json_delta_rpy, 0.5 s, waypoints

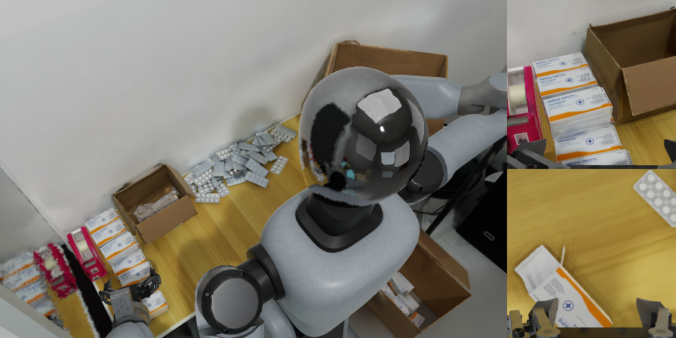R 328 -354 130, 10 14 -99, 94 -33 4, 68. L 309 343 171, 79 -22 -57, -28 -96 -3, 102. Camera -220 318 1216, 48 -33 -81, -57 -82 0

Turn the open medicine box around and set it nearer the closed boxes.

{"right": {"position": {"x": -27.6, "y": 8.5, "z": -53.7}, "rotation": {"roll": -7.3, "pitch": 4.7, "yaw": 33.2}, "grip": 0.66}}
